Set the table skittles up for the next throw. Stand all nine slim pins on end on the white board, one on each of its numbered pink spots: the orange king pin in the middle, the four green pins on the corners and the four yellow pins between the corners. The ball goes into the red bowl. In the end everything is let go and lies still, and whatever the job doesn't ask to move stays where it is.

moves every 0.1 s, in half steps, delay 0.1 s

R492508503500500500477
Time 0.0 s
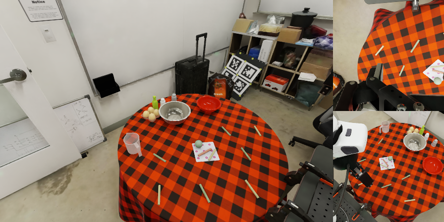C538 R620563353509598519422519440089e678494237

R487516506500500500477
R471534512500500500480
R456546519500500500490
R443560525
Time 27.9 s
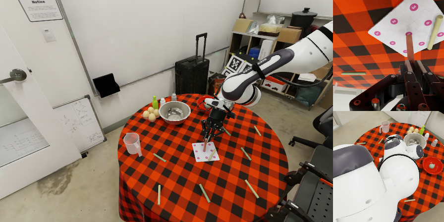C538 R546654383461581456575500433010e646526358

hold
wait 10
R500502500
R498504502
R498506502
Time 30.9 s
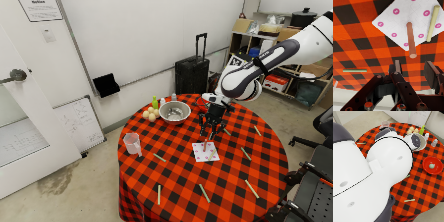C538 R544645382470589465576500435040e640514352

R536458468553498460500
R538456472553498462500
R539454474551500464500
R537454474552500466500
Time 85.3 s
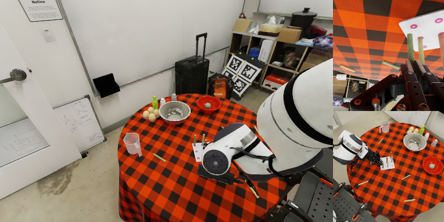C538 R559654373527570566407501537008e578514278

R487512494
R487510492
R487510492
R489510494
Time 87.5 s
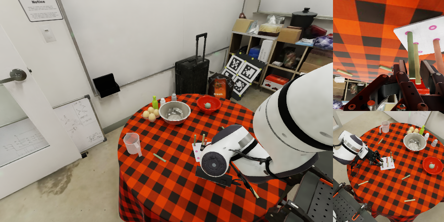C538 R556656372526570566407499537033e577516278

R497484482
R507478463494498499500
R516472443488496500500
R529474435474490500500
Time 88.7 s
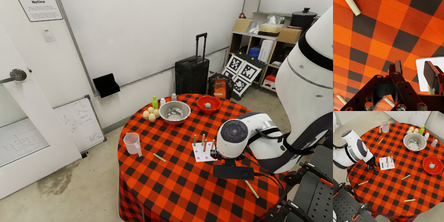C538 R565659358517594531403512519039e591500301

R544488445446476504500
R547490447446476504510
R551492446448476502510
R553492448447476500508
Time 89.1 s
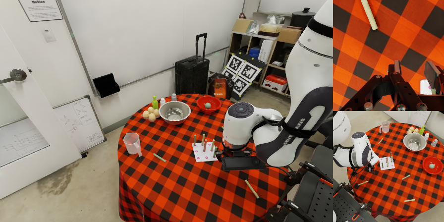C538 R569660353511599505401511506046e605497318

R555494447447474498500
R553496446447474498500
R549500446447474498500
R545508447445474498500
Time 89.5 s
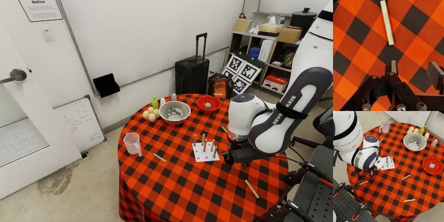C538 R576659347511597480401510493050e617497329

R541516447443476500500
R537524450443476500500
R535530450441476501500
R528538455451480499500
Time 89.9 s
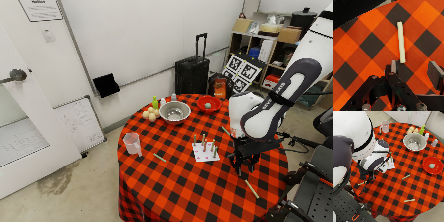C538 R582660342514589457402505479050e624501337

R521540463464486499500
R513536468476490500500
R510528472484492498500
R511522476487494496500
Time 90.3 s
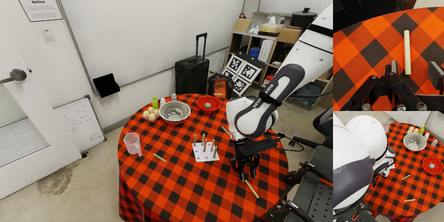C538 R584666339515582444404500473050e626509345

R513516482491494495500
R514516486493494495500
R516514487495494495500
R518516487495494495500
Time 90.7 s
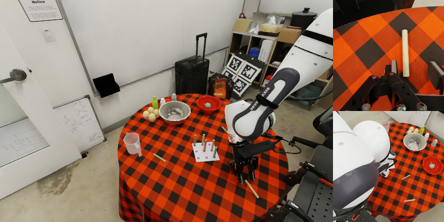C538 R583669337515580442404498473050e626512347

R521516489495494493500
R521516489497494492500
R521512491497494492500
R521508491497494494500
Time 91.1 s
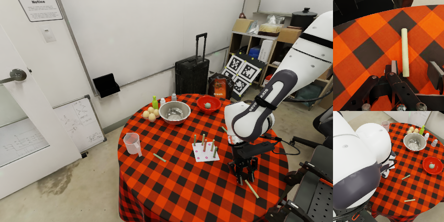C538 R583670337514580442403498474050e625514348

R521506491499494494500
R521504491499494494500
R521504489499494494500
R519504489499492494500
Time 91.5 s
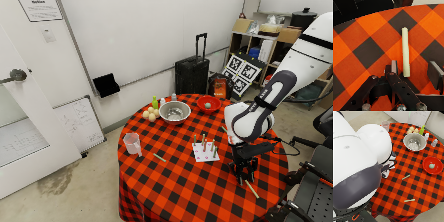C538 R584671337514580441403498474050e625514349

R515502490499494494500
R509500493499496496500
R505498495
R504496499
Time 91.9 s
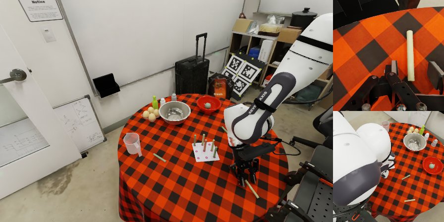C538 R585672336518579441404500471050e624514348

R502496502
R502496502
R500496502
R500496502
R500496502
R500496502
R500496502
R500496502
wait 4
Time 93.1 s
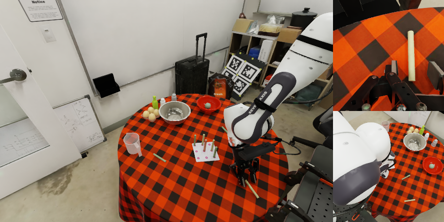C538 R586671336518579442404500471050e624514348

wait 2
R500500498500500500460
R500500498500500500460
R500500498500500500460
R500500500500500500463
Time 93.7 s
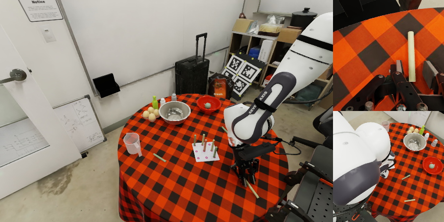C538 R586671336518579441404501471031e624514348

R500500500500500500473
R500500500500500500483
R500500500500500500491
R500500500500500500492
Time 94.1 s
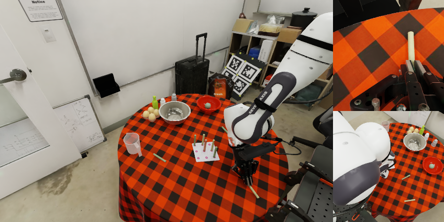C538 R586671336518579441404501471008e624514348

R498488502500500500491
R497478505
R492458511508504499492
R487440518518508499492
R481436521530512498492
R477436522542516496491
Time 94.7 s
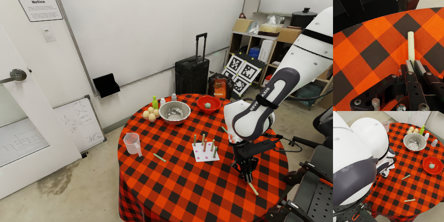C538 R585667338518581445404503473008e624510345

R471446524550520495492
R467454523554520494491
R462464528556520494491
R458470530556518496492
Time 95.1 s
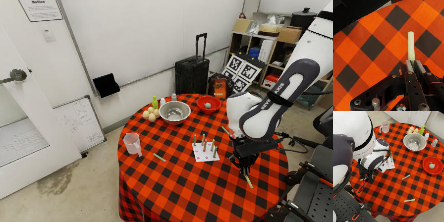C538 R580659342516591462402511485008e622499335

R455476535556520496492
R453480535556520496492
R451482536554520496492
R447484536554520498492
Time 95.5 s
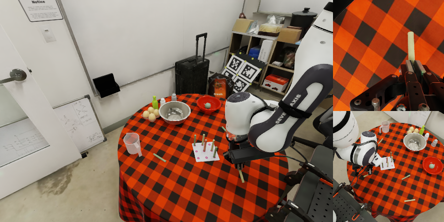C538 R575656347518598488402518499008e615494323

R445486536552520498492
R445486536552520498492
R441488539552520498492
R437488542552520498492
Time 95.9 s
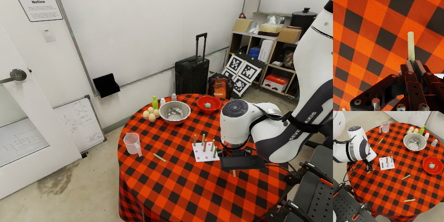C538 R569653352521597513403519516008e606492313

R440492543552520494492
R440498545553518492492
R440502547553518490492
R439506550553518490492
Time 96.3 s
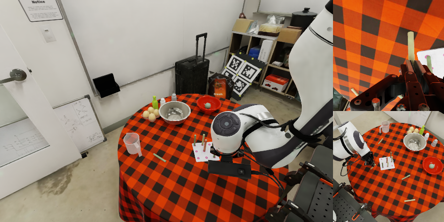C538 R562649357526590535406515531008e599494303

R437506550555518490492
R437506552555518492492
R435510554555516492492
R435514554553516490492
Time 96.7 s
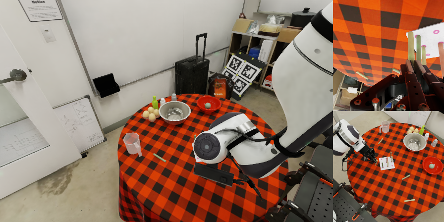C538 R556646362534577554411508546008e590500296

R446518544539510492492
R454530541527504494492
R463536538519502495492
R471534535513502494492
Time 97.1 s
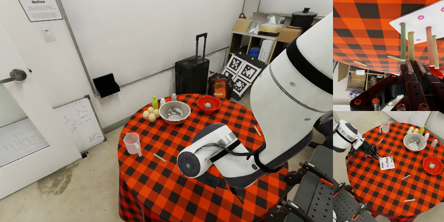C538 R550647367540565565415500552008e583508292

R477534526509500495492
R480532517505498495492
R485534508
R486534504e473542480
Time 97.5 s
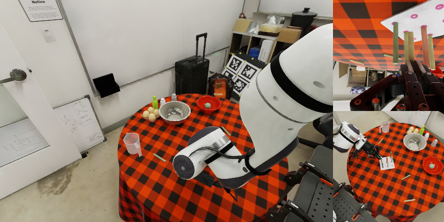C538 R549650371541562567415499553008e579513292

R486534502e475540479
R484534500
R481534497
R481534497
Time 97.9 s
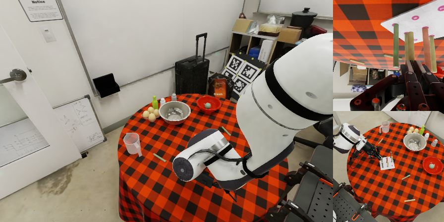C538 R549651372542560568416499554008e578515291

R482530499
R482526499
R482524499
R481524497
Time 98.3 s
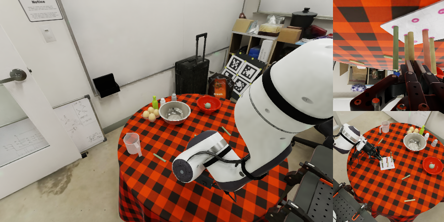C538 R549652372543560568416499554008e577517291

R483524496
R485522496
R490516499
R494508501
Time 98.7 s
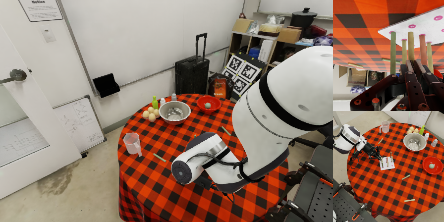C538 R547655372542561568415499553008e576518290

hold
hold
R502496500
R502496498
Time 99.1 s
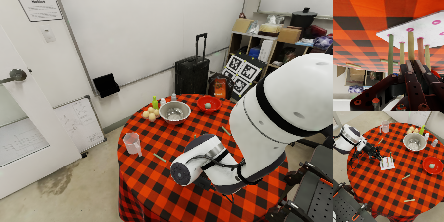C538 R547656372541560568415500552008e575520289

R502496498
R502496498
R502496498
R502496498
R502496498
R502496498
R504498497
R504498497
R504498497
R506500497
R506500497
R504500497
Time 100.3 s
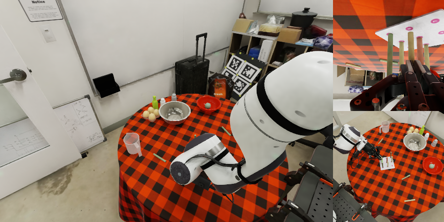C538 R546655372541560568415500552008e575520289

hold
hold
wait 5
R498504502
R494506503
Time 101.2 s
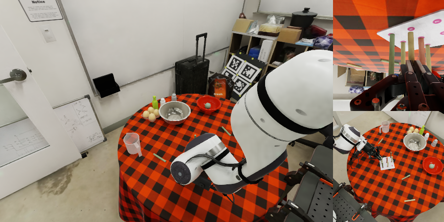C538 R547655372542561568415500552008e575519289

R494506503
R494506503
R494506503
R492506503
R495504505502500500532
R495504505502500500532
R497504505502500500531
R499506504502500500521
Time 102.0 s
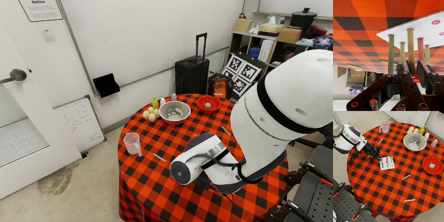C538 R546655372541561567415500552023e575519290

R498494500502500500511
R497482496
R497456492500500500500
R498434488e525450480
